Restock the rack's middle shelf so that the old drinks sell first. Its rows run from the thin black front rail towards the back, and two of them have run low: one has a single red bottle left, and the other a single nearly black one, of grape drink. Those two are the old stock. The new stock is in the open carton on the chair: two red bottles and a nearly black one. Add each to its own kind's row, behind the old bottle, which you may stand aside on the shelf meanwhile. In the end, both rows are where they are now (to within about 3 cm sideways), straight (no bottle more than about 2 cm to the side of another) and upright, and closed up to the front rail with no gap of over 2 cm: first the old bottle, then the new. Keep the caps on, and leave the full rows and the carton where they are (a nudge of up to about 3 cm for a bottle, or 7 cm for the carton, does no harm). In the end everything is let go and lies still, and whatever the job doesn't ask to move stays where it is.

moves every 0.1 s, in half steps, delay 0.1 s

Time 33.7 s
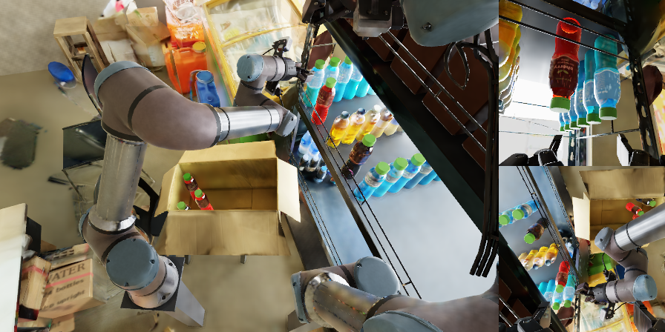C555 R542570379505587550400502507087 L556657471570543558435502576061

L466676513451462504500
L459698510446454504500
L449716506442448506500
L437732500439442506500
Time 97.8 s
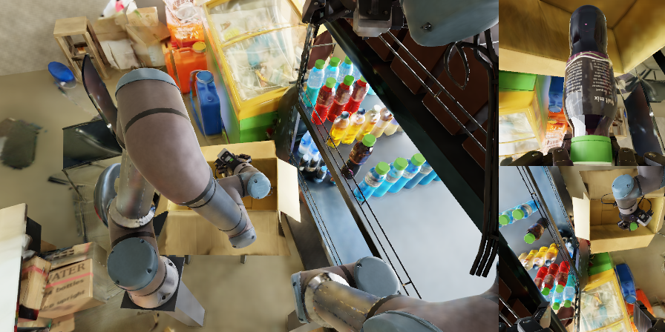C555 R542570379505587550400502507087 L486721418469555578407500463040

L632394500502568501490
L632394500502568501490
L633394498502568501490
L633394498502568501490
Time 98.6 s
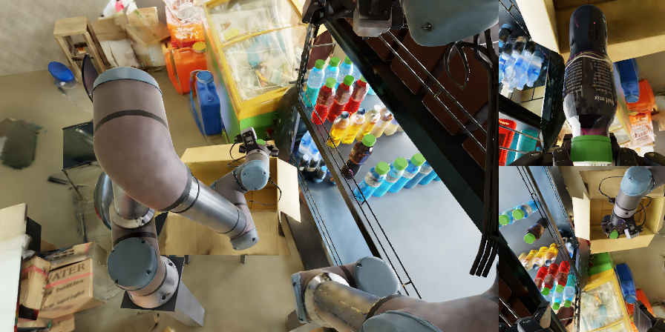C555 R542570379505587550400502507087 L516698418512555583401499516040

L633392498503568500490
L634390497503568500490
L634390497503568500490
L633390496503568500490
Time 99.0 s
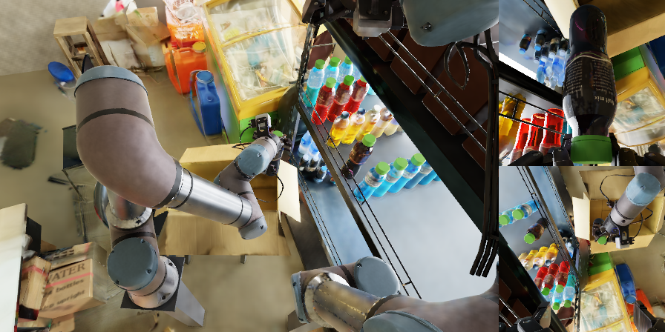C555 R542570379505587550400502507087 L532686418535554576410499543040

L633390496503568500490
L631390494503568500490
L631390494503568500490
L631390494503568500490
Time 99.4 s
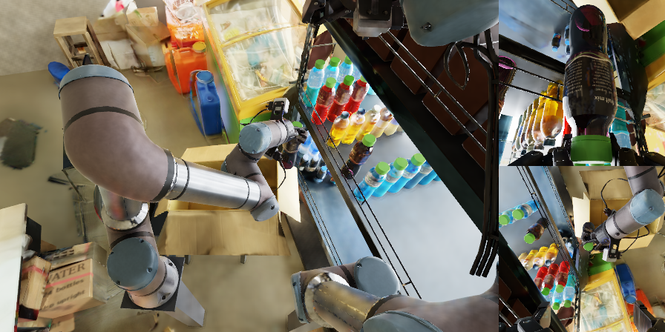C555 R542570379505587550400502507087 L548673417555554563425498566040

L629390493503568500490
L629394493502568501490
L619404494502562501490
L608412496502556501490
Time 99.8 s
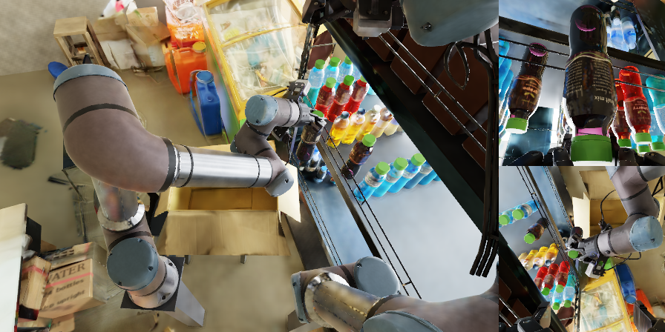C555 R542570379505587550400502507087 L564660416571554546447498585040

L578436496500540500490
L550458498500526500490
L527476500500516500490
L514490500500508500490
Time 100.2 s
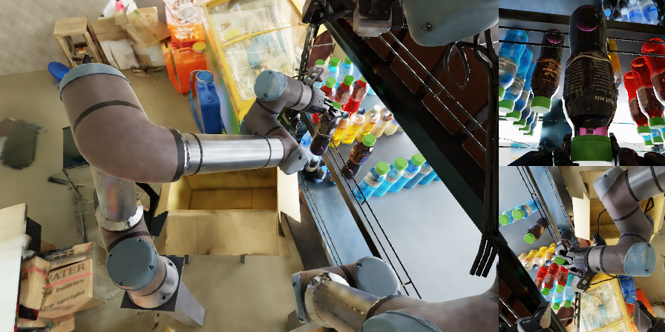C555 R542570379505587550400502507087 L574652416578554531464498593040

L507496500
L504498501
hold
hold
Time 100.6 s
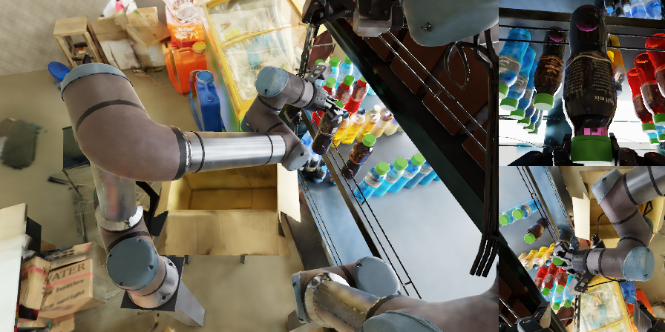C555 R542570379505587550400502507087 L575651416579554530466498594040

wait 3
L509500504502500497490
L521500508502502494490
L534500511504502491490
L542500513504504488490
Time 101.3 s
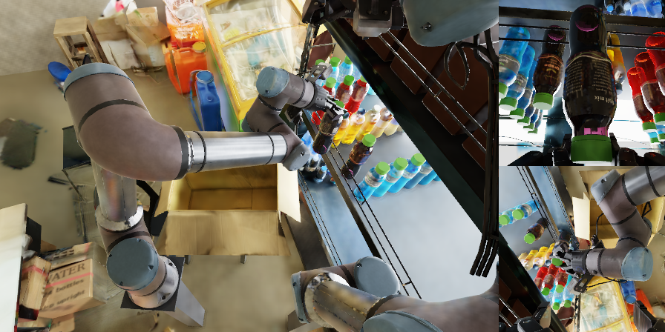C555 R542570379505587550400502507087 L577651416579553530466497594040

L537500509502504490490
L539498510502504490490
L541498512503504492490
L544498511503504492490
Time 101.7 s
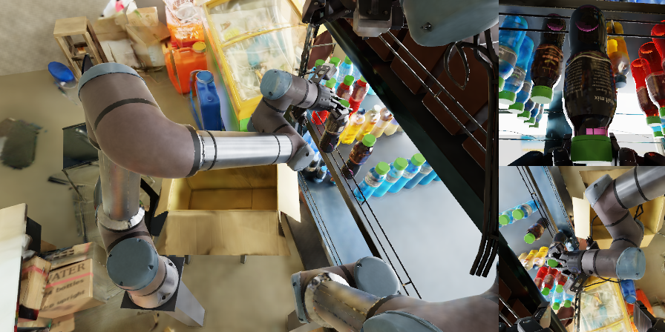C555 R542570379505587550400502507087 L581651418582549529468498595040

L545498512504504491490
L539498510503502492490
L540498509503504492490
L542500510502504494490
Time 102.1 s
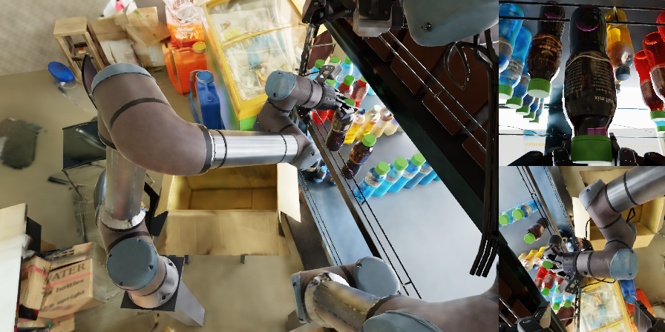C555 R542570379505587550400502507087 L586651419584546529469497595040

L545500509501504496490
L546500511501504496490
L540498509
L540504509
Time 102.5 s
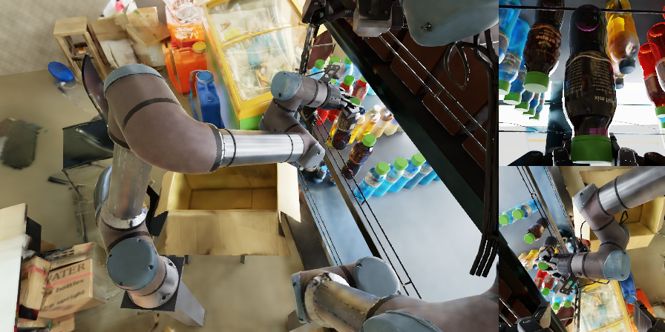C555 R542570379505587550400502507087 L592651421585544528470497595040

L540510509502502497490
L540516509501504498490
L542518510
L533514509
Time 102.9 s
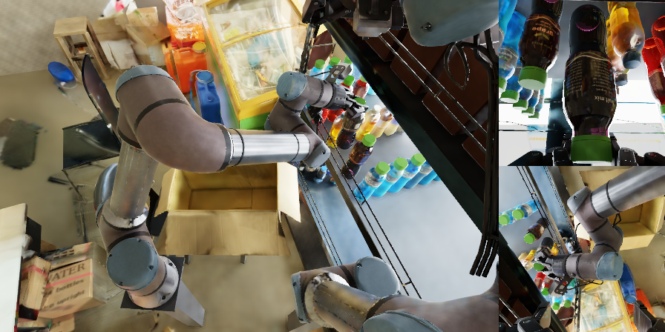C555 R542570379505587550400502507087 L596653422586544527471497596040

L525522506
L519528504
L513536502
L510542502
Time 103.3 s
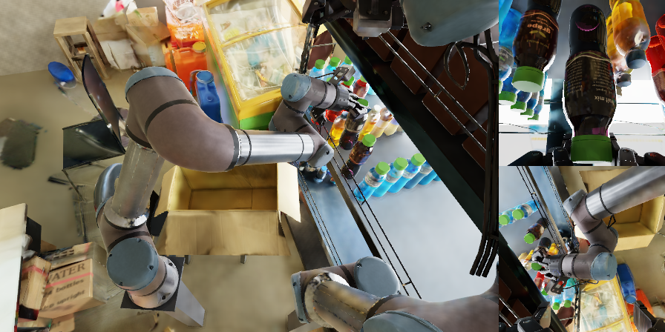C555 R542570379505587550400502507087 L599656423586543527472497596040

L509536501
L509540501
L507542500
L507546500
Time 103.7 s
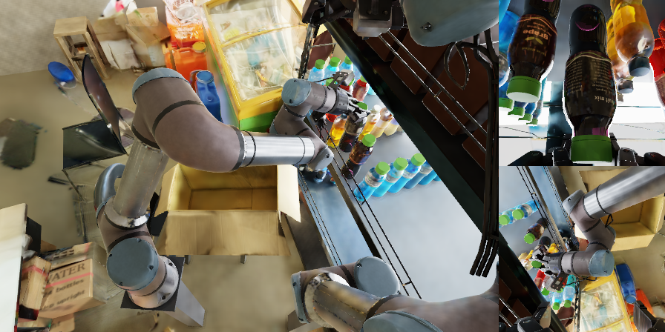C555 R542570379505587550400502507087 L600660424586543527472497596040

L507548500499500502490
L506542502
L512540501
L518538503499500504490
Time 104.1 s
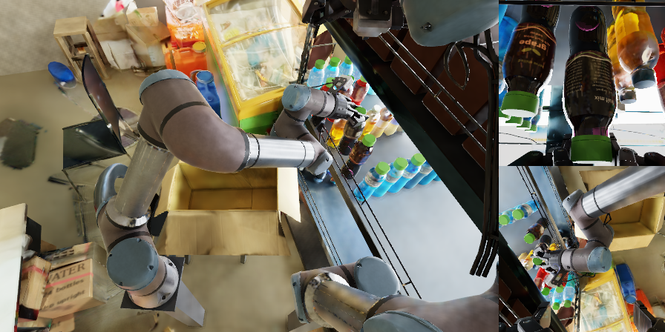C555 R542570379505587550400502507087 L601665424586544526472497596040

L524536504
L528534505499500504490
L524530504
L530524506498500506490
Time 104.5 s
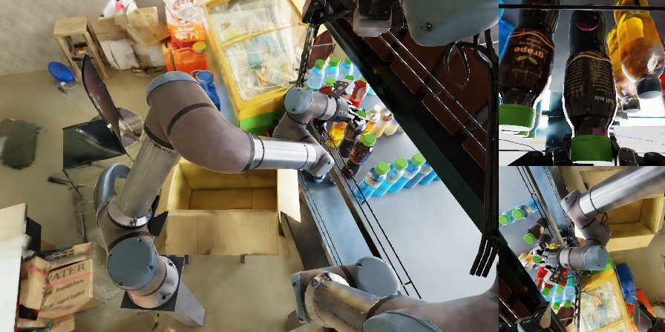C555 R542570379505587550400502507087 L603669424585545526472497596040

L534518507498500506490
L540512509498500506490
L544510507498500506490
L540508506
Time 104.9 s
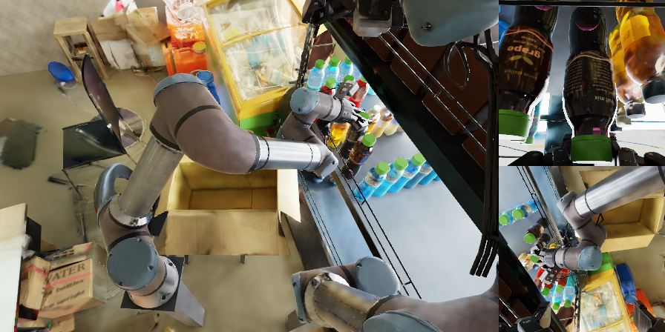C555 R542570379505587550400502507087 L607672425584547526472497596040

L540506506498500506490
L540506506498500506490
L544506507498500506490
L547504506498500506490
